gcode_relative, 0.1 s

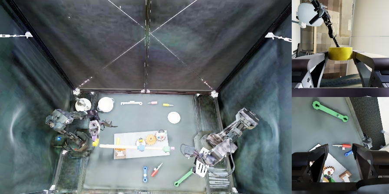R -173 -273 276, -20 24 -95, -84 46 29, 44. L -37 305 230, -93 -27 25, 29 -9 95, 44. Camera -232 12 1256, 45 -1 -90, 1 -100 2

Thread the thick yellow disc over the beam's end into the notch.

T1 G91 G1 X0.0 Y0.0 Z0.0 A0.0 B0.0 C0.0 S44.2
T2 G91 G1 X-4.6 Y-0.7 Z2.5 A0.7 B2.4 C1.7 S0.0
